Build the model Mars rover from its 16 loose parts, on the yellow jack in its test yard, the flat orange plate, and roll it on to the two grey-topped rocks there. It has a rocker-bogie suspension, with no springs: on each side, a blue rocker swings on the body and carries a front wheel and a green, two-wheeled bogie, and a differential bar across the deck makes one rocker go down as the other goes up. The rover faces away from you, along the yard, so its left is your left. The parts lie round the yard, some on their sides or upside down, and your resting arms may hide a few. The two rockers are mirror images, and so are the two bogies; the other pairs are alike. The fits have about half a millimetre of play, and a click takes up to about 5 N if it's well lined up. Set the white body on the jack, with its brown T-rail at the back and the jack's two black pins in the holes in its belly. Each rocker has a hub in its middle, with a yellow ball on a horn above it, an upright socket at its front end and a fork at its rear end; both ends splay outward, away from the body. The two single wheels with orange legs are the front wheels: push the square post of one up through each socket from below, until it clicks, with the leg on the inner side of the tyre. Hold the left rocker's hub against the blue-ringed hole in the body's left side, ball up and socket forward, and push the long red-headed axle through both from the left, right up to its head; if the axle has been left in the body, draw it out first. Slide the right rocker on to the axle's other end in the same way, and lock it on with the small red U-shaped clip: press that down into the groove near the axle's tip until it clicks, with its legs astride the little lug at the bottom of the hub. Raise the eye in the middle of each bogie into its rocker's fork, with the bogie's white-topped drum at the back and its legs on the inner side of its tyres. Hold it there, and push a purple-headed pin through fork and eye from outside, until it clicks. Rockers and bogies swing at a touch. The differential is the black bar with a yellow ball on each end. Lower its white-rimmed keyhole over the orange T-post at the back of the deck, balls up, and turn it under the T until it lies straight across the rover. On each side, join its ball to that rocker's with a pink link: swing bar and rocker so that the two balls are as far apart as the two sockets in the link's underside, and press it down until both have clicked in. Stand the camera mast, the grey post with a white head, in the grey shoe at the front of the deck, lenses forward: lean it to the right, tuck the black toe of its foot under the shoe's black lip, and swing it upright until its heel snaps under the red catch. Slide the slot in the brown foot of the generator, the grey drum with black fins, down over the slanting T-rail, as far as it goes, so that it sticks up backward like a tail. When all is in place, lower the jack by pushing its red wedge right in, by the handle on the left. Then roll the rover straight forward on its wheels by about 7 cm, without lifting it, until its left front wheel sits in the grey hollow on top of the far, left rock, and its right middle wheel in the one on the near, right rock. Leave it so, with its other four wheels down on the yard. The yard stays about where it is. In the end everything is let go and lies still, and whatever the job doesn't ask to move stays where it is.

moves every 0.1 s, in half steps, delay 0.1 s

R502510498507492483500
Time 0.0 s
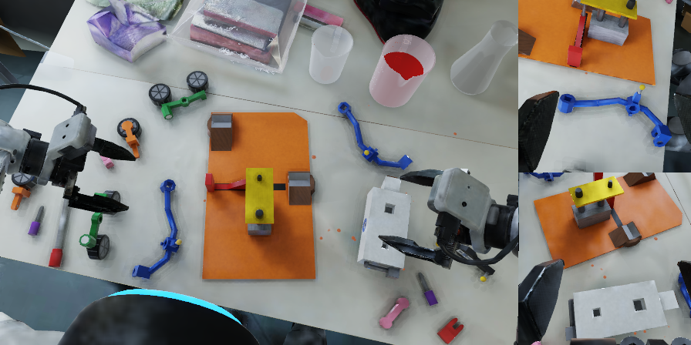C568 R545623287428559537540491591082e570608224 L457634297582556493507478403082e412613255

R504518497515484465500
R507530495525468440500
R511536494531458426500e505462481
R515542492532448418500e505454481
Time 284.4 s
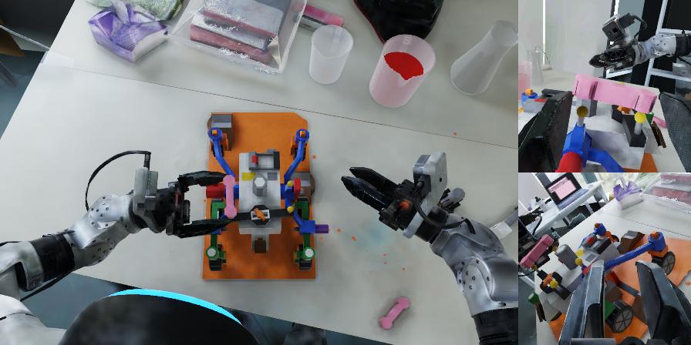C568 R534628301422512562560544567020e569611226 L493627289597476508506492401061e418621259

hold
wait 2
L500502500502502498490
L500504500
L500504500
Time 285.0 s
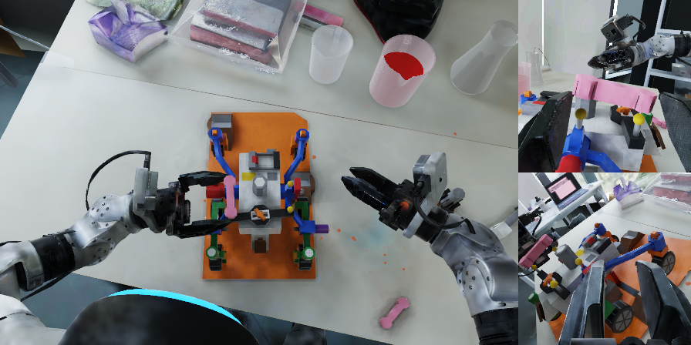C568 R534628301422512562560544567020e569611226 L493626289597476507506493400061e418621259

L500504500
L500508500
L500514500
L500512500
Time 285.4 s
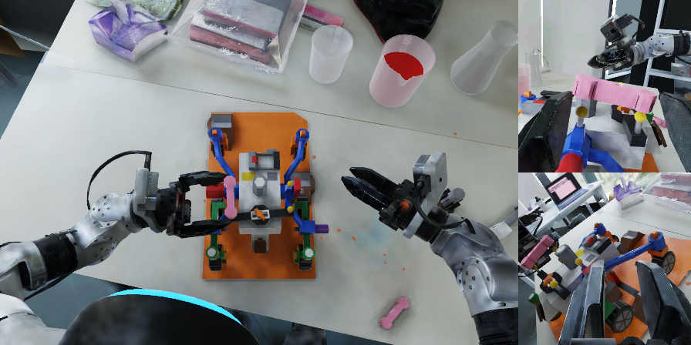C568 R534628301422512562560544567020e569611226 L493627289597475507505494400061e418622259

L500510500
L500506500
L500506500
L500506500
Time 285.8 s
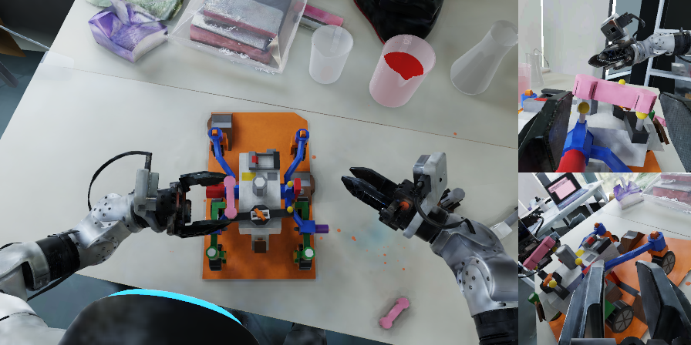C568 R534629301422512562560544567020e569611226 L493628289597475507505494400061e419623259

L502506500
L502510500482502499490
L500514500463502497490
L502516500465500497490
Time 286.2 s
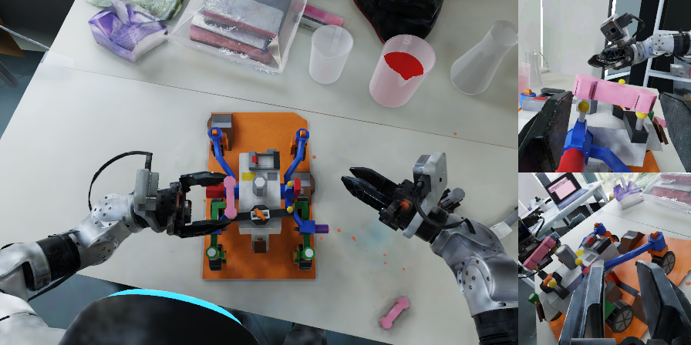C568 R534629301422512562560544567020e569611226 L493628289596474507505490401061e419623259

L502518498480500499490
L501528496489500506490
L499542494488502512490
L499548492486502514490
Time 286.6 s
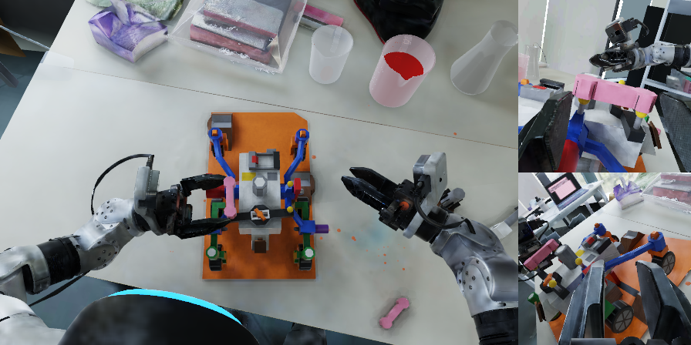C568 R534629301422512562560544567020e569611226 L493629290596473510505481402061e419623258

L499552492484502517490
L501546492484500515490
L501544494484500515490
L503522495491500507490
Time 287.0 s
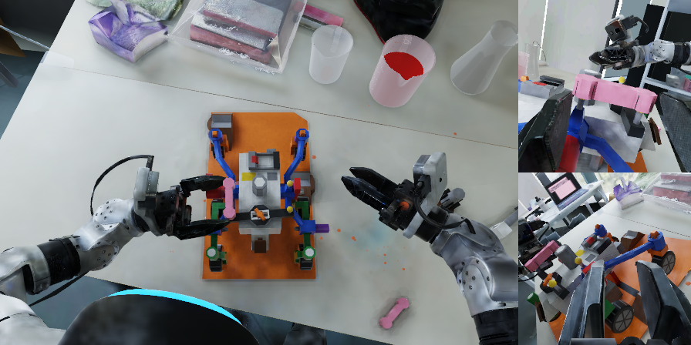C568 R534629301422512562560544567020e569611226 L493629290596473510505481402061e419623258

L504500499498500500490
L504500499
L504504499
L504506497
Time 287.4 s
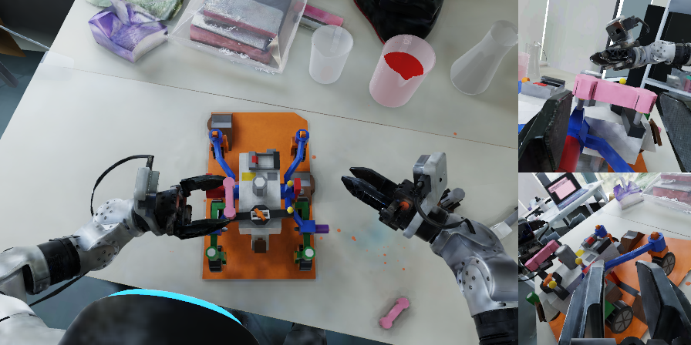C568 R534629301422512562560544567020e569611226 L493629290596473510505480402061e419623258

L504508497
L504508497
L504510497
L504510497
L504508497
L502496498507500503490
L502486500519500503490
L502480498523500505490
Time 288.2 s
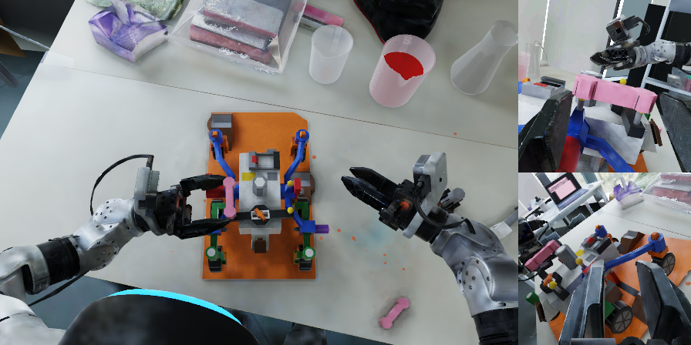C568 R534629301422512562560544567020e569611226 L493629290596474510505482402061e419623258

L502478498525500504490
L502482498516500502490
L500486500510500499490
L500492500
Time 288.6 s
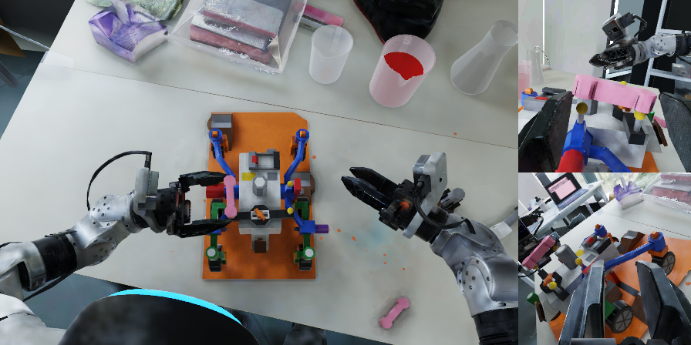C568 R534629301422512562560544567020e569611226 L493627290597476508506492401061e418622259

L500492500
L500494500
L500494500
L500494500
hold
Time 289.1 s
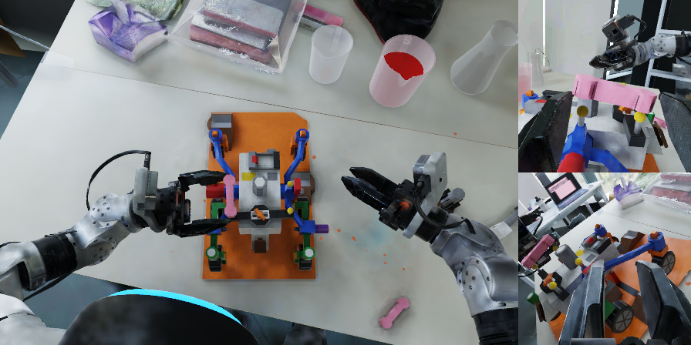C568 R534629301422512562560544567020e569611226 L493627290597475508506493400061e418622259

hold
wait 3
L500502502
L500504502502502498490
L500504500
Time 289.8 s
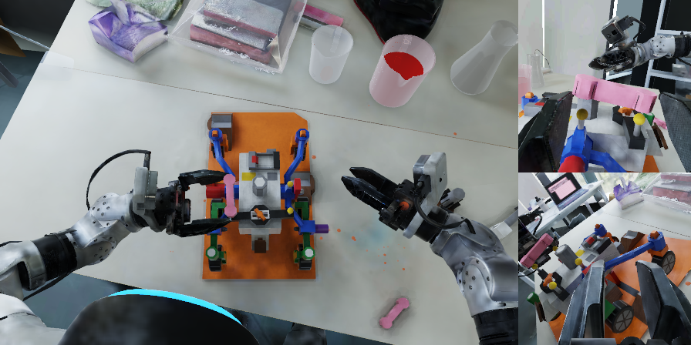C568 R534629301422512562560544567020e569611226 L493626289597475507506494400061e418622259

L498506500
L498508500
L498514502
L500514502
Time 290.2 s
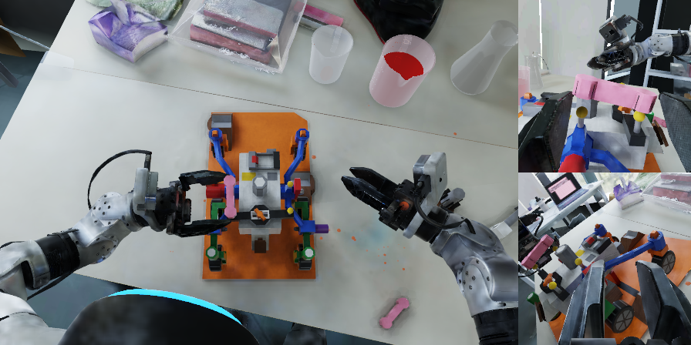C568 R534629301422512562560544567020e569611226 L493627289596474505504496400061e419622259

L500510500
L500508500
L500508500
L500506500
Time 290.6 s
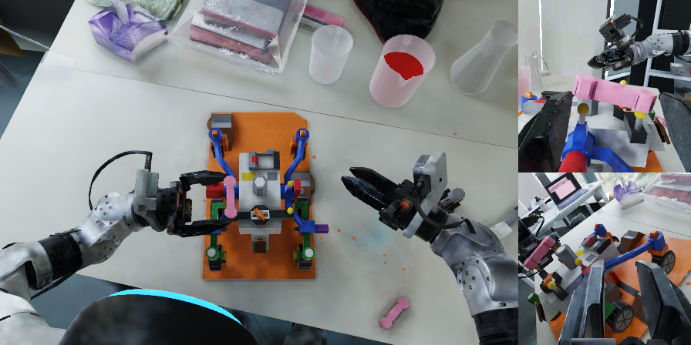C568 R534629301422512562560544567020e569611226 L493628289596474505505496400061e419623259

L500506500
L500510500478500501490
L500514500460500500490
L500516498465500499490
L502516498482500499490
L502528498491500505490
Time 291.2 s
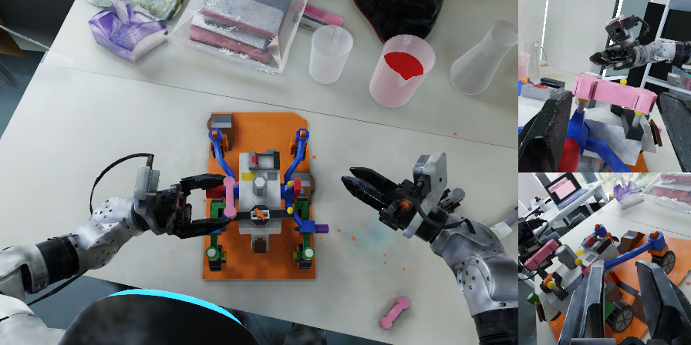C568 R534629301422512562560544567020e569611226 L493629290596474510505481402061e419623258

L499542494488502512490
L499550492484502517490
L500554490482502517490
L501550492484502517490
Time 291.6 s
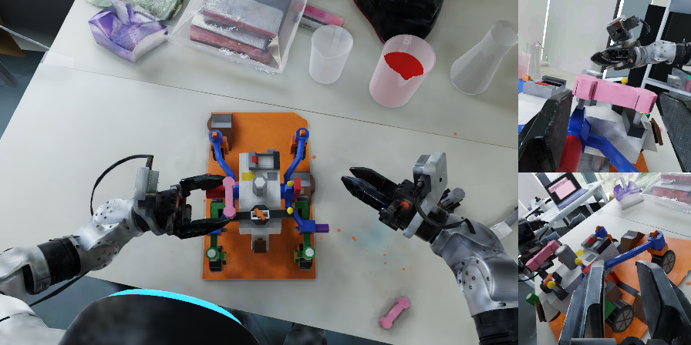C568 R534629301422512562560544567020e569611226 L492629290596473510505481402061e419623258

L501548492484502515490
L503522495491502507490
L506494499498502498490
L505494495
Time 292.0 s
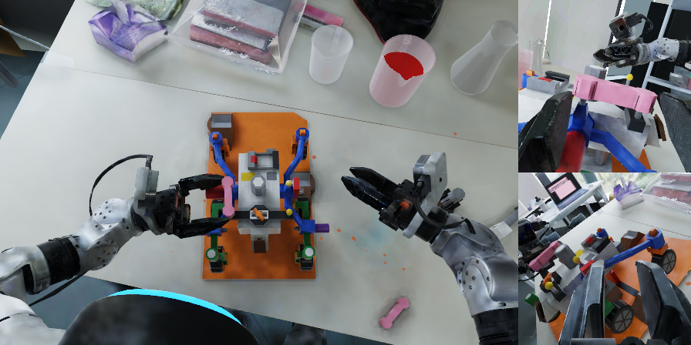C568 R534629301422512562560544567020e569611226 L492631291596475511506480402061e419623258

L505496493
L505500493
L505502493
L505502493
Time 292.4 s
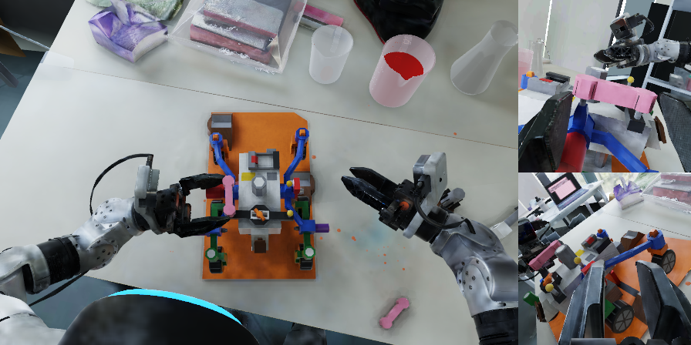C568 R534629301422512562560544567020e569611226 L492630291596475512506479402061e419623258

L505502493
L503502493
L503502493
L503514493486500502490
L501528496475498506490
L501534494475500508490
L501540492479502511490
L500540490483502511490
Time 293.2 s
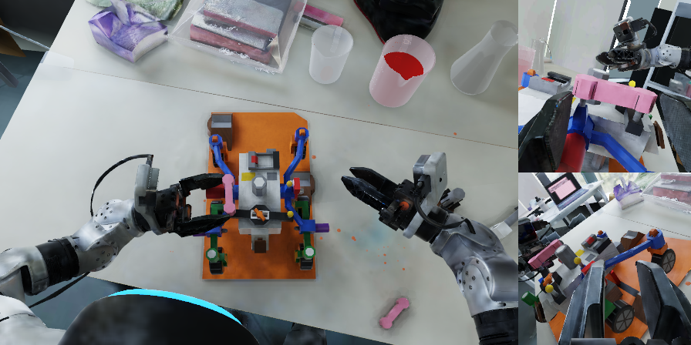C568 R534629301422512562560544567020e569611226 L492630292596474514507475404061e418623258

L500538490485502510490
L501518494497502505490
L504498497506502499490
L504500497506502501490
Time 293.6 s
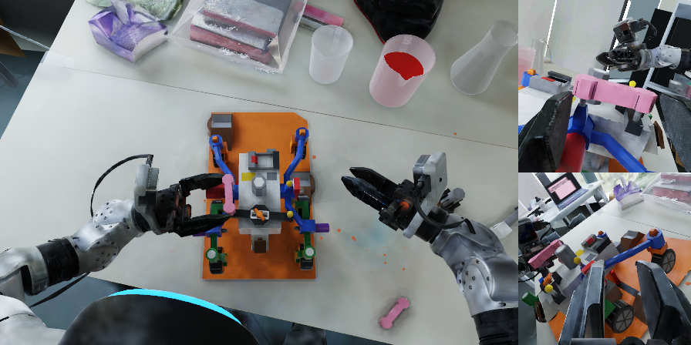C568 R534629301422512562560544567020e569611226 L492630292595474514507475404061e419623258

L504504497
L503504495
L503504495
L503506495
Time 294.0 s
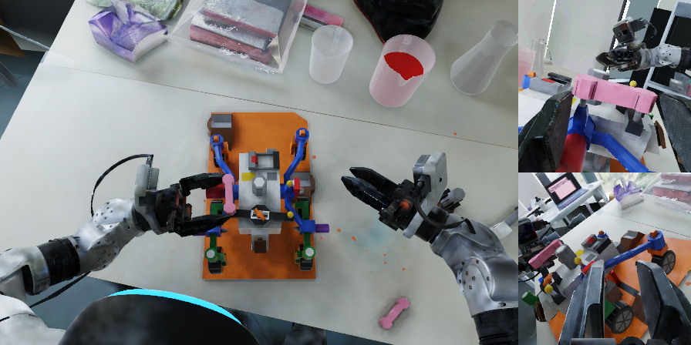C568 R534629301422512562560544567020e569611226 L492630292595474514507476403061e419623258

L503506495
L503506495
L503506495
L502506498
L500506500
L500506500
L500506500
L500504500
L500504500
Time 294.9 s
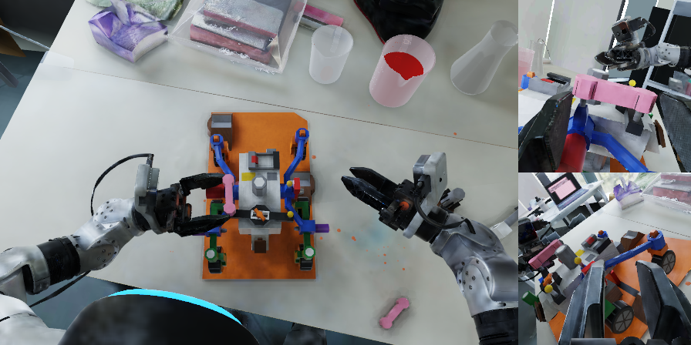C568 R534629301422512562560544567020e569611226 L492630291596474513507477403061e419623258

L500504500
L500504500
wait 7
L500506500
L500506500
L500508500
L500508500
L500508500
L500510500
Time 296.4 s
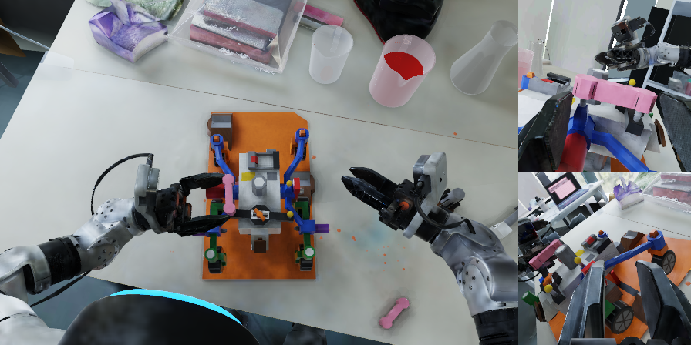C568 R534628301422512562560544567020e569611226 L492630291596473512506477403061e419623258

L500510500502500502490
L500510500
L500512500504500501490
L500510498
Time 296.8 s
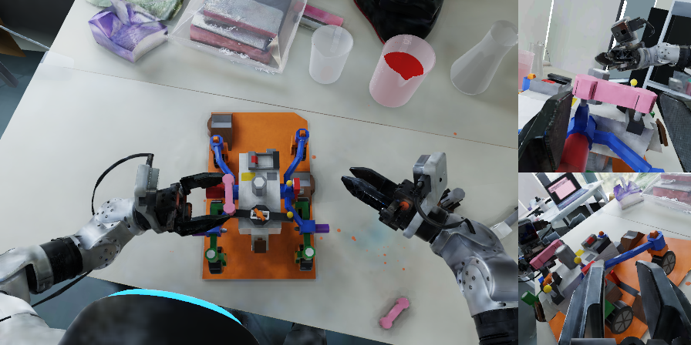C568 R534628301422512562560544567020e569611226 L492630292595473512506479402061e420624258

L500510498
L500512498497500505490
L500512498494500503490
L500512498492500503490
L499512496490500503490
L499514496488500504490
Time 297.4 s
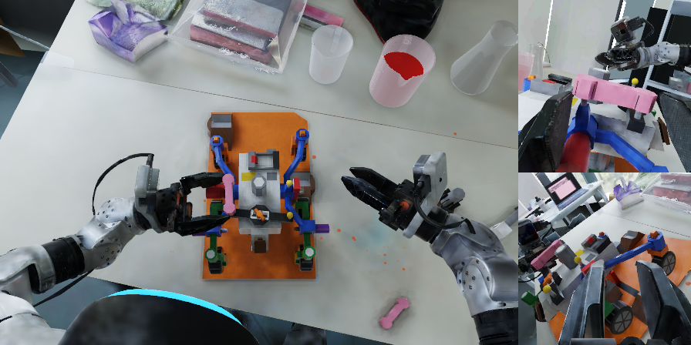C568 R534628301422512562560544567020e569611226 L492630292595472512506480402061e420624258

L499514496488500504490
L499516496490500503490
L501516496490500503490
L501516496492500503490
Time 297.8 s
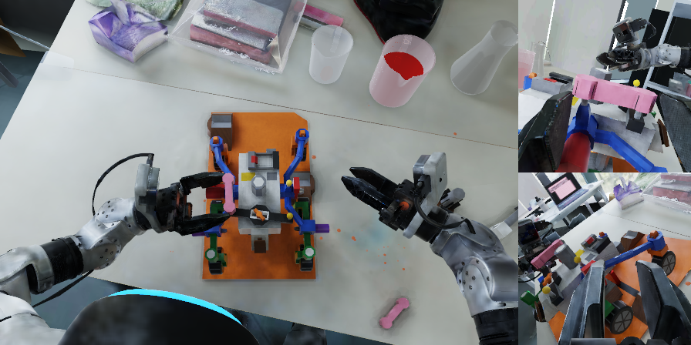C568 R534628301422512562560544567020e569611226 L492630292595472513507477403061e420624258

L501518496492500503490
L501518494494502503490
L501518494
L501518496497500505490
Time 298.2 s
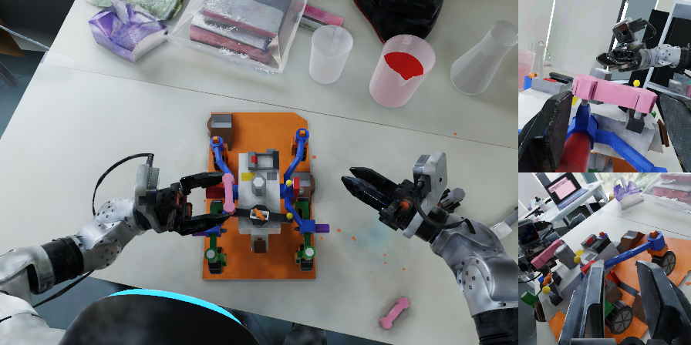C568 R534628301422512562560544567020e569611226 L492630292595472513506477403061e420624258

L501518496
L501518494
L501518494
L501518494
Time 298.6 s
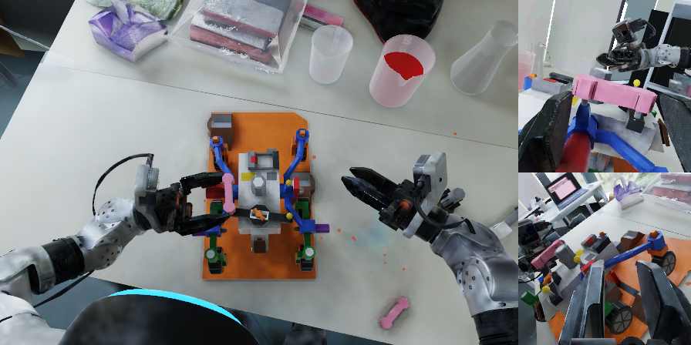C568 R534628301422512562560544567020e569611226 L492630292595472513506478403061e420625258

L501518494497502505490
L501520494497502505490
L501520494497502505490
L501520494495500505490
L501518496495500505490
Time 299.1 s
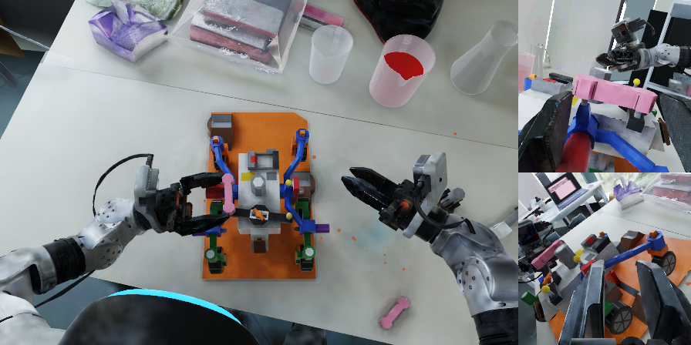C568 R534628301422512562560544567020e569611226 L492631292595471512506479402061e420625258

L501518496495502505490
L501518494495502505490
L501520494493502505490
L501518496493500505490
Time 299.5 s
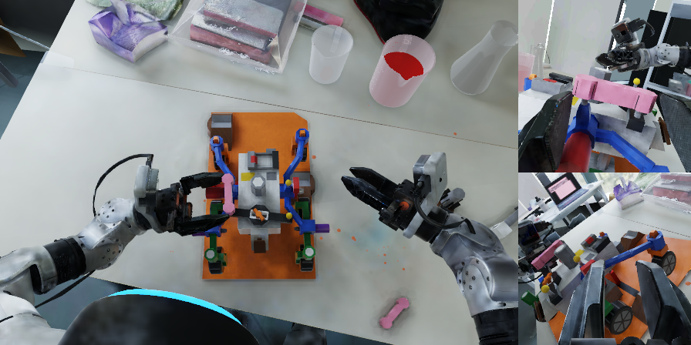C568 R534628301422512562560544567020e569611226 L492631292595471512506479402061e420625258

L501518496493500505490
L501520496493500505490
L501520496493500505490
L501520496493500505490
L501520496491502505490
L501520496489502506490
L501522496487502506490
L503522495487500506490
L501522496487500506490
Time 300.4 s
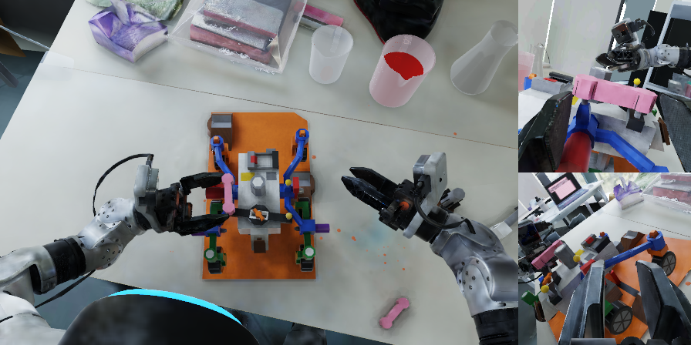C568 R534628301422512562560544567020e569611226 L492631292595471512506478403061e420625258

L501522496487500506490
L501522496486500504490
L503522493489500506490
L503522495489500506490
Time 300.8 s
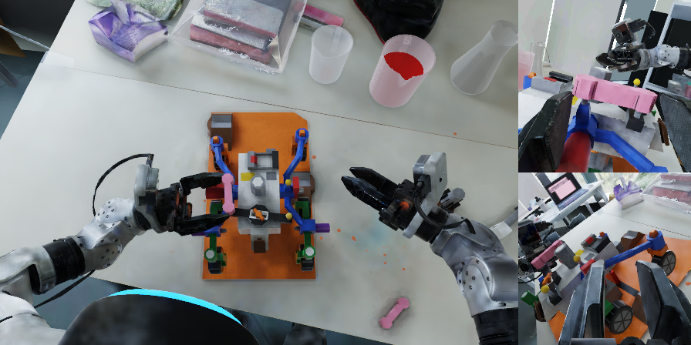C568 R534628301422512562560544567020e569611226 L492631292595471513506477403061e420625258

L503524493489502506490
L501524496488500504490
L501524494489502506490
L501524496489500506490
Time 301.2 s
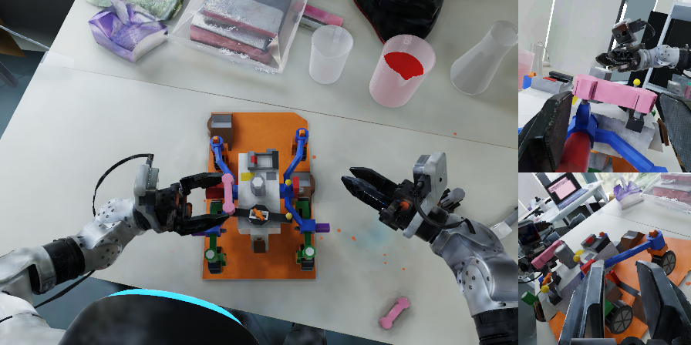C568 R534628301422512562560544567020e569611226 L492631292595471513506477403061e420625258

L503524495489500506490
L500500500500500500490
hold
L500500500
L498502500
hold
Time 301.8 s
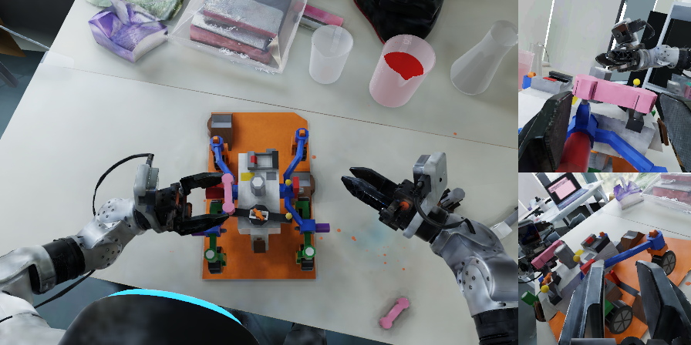C568 R534628301422512562560544567020e569611226 L492631292595471512506477403061e420625258

hold
hold
hold
L500502500498500500514
L500502500498500500514
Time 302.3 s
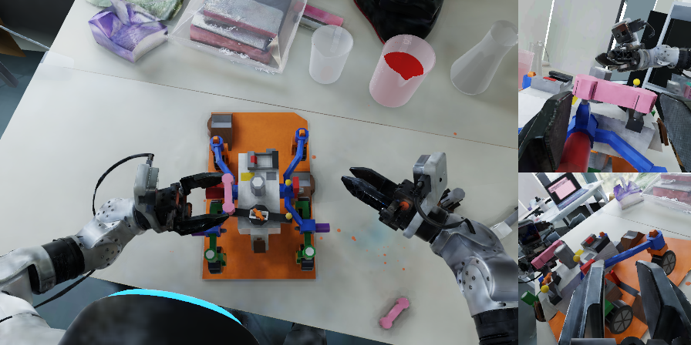C568 R534628301422512562560544567020e569611226 L492631292595471512506476403062e420625258

L500502500500500500510
L498496502
L498494502
L498492502
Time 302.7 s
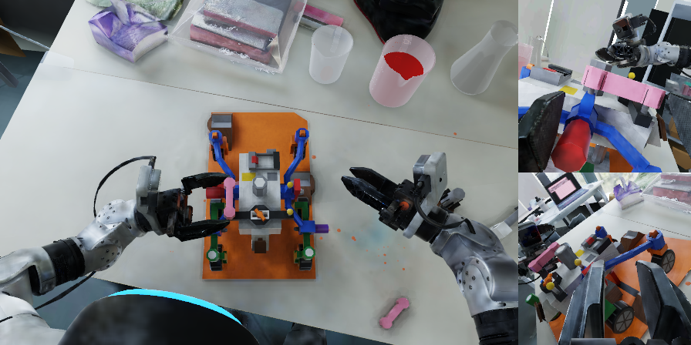C568 R534628301422512562560544567020e569611226 L492632292595473512505474404073e420625258

L499492504
L500494502
L500496502
L500496502
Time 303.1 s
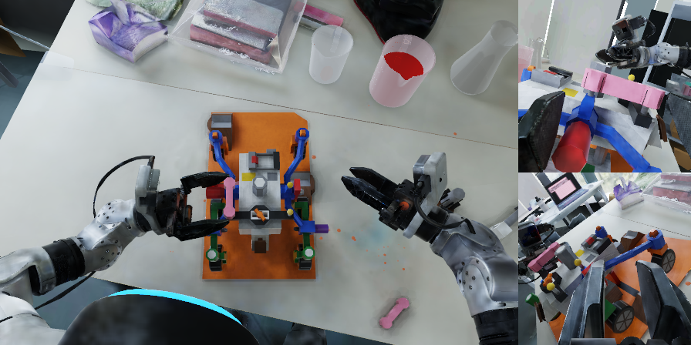C568 R534628301422512562560544567020e569611226 L492632292595472513505475403073e420625258

hold
hold
hold
hold
R511514478501498496540 L486506498
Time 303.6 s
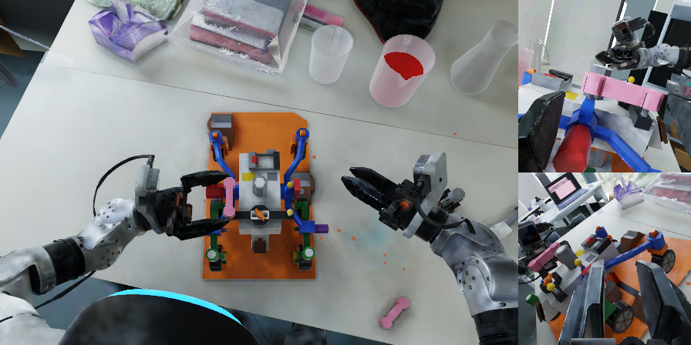C568 R534628301422512562560544567020e569610225 L492631292595472512505476403073e420625258

R522530458504498489540 L471512496498500500500
R540548429509494480540 L456512501494498503500
R546550416513492476529 L448508506493498507500
R554554405514492470517 L438494530483496521500
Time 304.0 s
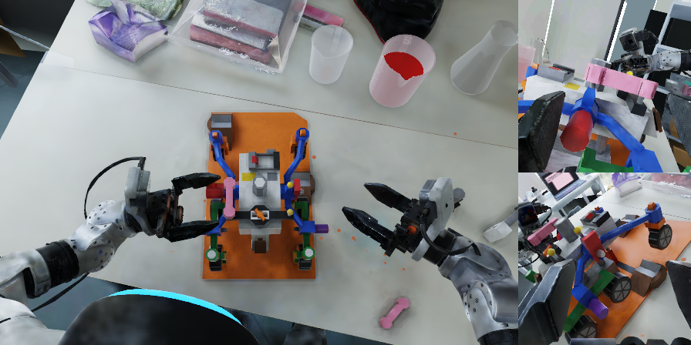C568 R538636292422516561562540568070e569609220 L487633292595473512506475403073e418623257

R556556401513494468506 L433484549473494534500
R557558398513494464500 L435476562466488542500
R557560396510496462500 L443476565462484542500
R557562396508498462500 L455484553465482534500
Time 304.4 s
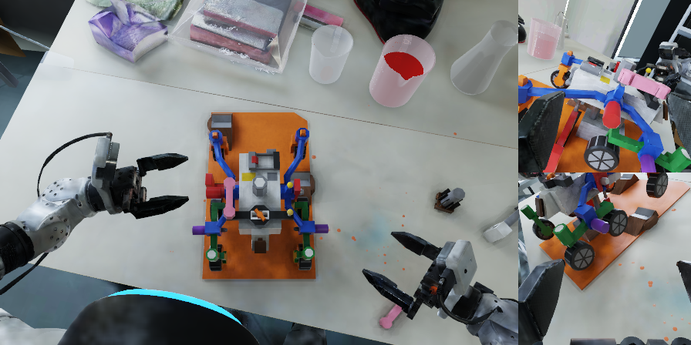C568 R548646274425527560566525571081e568607209 L476630301598496519517466408073e412610257

R557564394506502461500 L464490542470482529500
R550562405505504463500 L479498523482488515500
R544558415501504465500 L490500512491494507500
R535548434500504472500 L495502505
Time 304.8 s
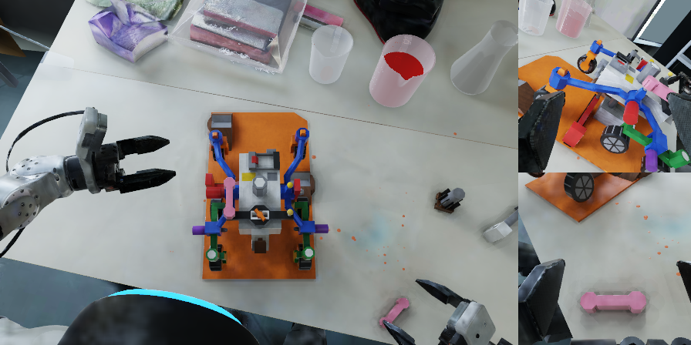C568 R557656258434540563571507570081e565608202 L472628307596514526529456415073e410600257

R526540444496504476500 L495498507e497510494
R515528463496504486500 L495496507e497510494
R505516477495502495500 L495494507
R500512484494502499500 L497494507
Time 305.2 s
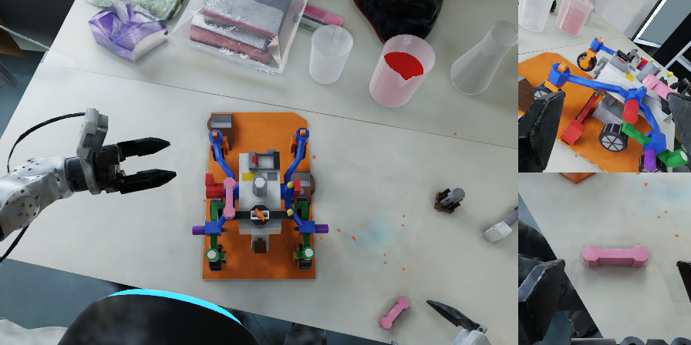C568 R561661252440546565572497569081e563611199 L471628307596514526530455416073e410602256

R500510486494500501500 L496502503
R500510484494500501500 L496504501
R500508486494500501500 L498504498
R496508488
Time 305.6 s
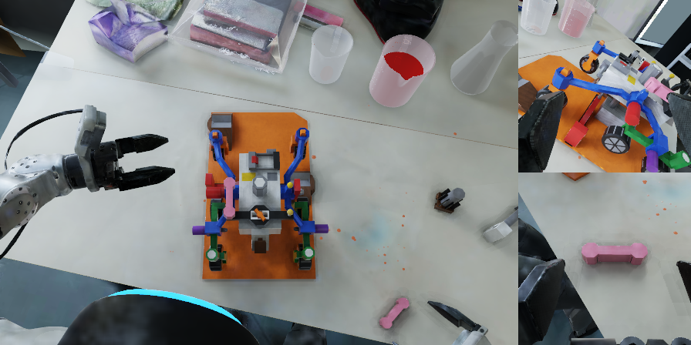C568 R562661251440547565572497569081e563611199 L471628308595514527530456416073e410601256

R497506492
R499504496
hold
hold
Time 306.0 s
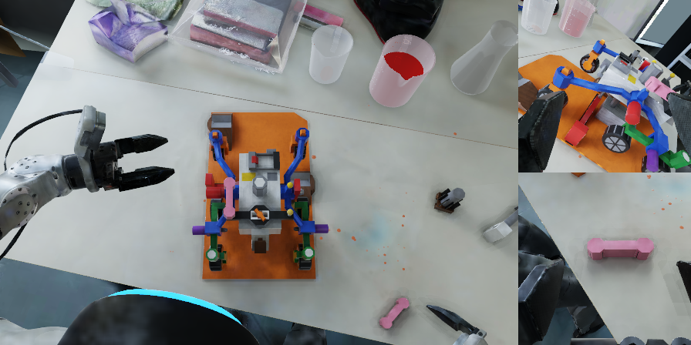C568 R561662250440548564573498569081e563611199 L471628308595515527530456416073e410601256

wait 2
R488512514
R474524530498500498500
R467530535
R466528529
R480518517
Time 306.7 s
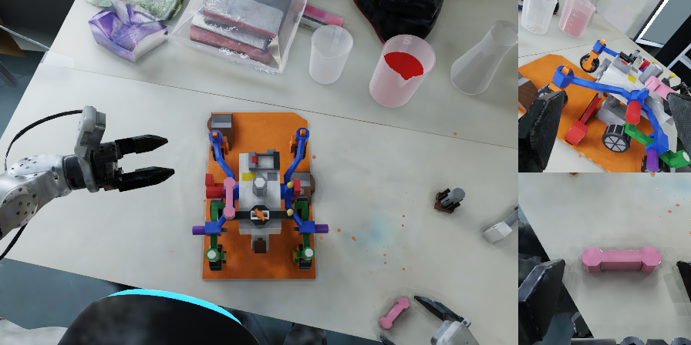C568 R558666254441549564573498569081e563612200 L471628308595515527530456416073e410602256

R489508508
R498502502500500500465
R498500502500498500465
R498500502500498500477
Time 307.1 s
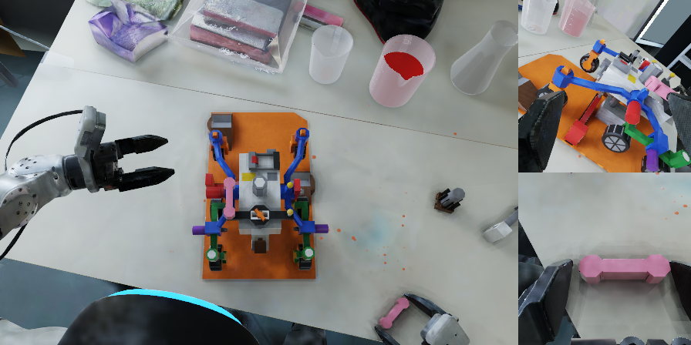C568 R556667256441549564573498569065e563613201 L471628308595515527530456416073e410602256

R498500500498500500487
R500500500498500500487
R500500500500500500487
hold
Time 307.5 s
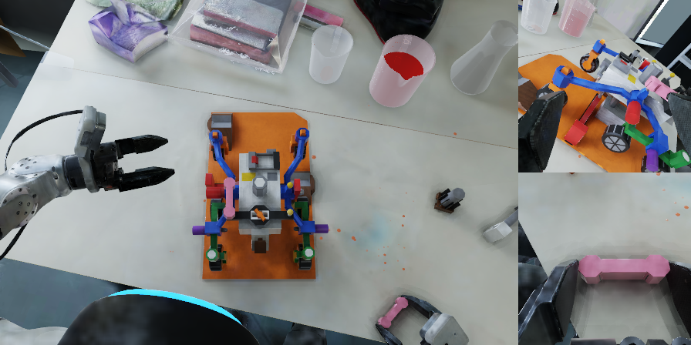C568 R556667256440549564572499569060e563613201 L471628308595515527530456416073e410602256

hold
hold
hold
R497478505500498502490
R493458507502496502490
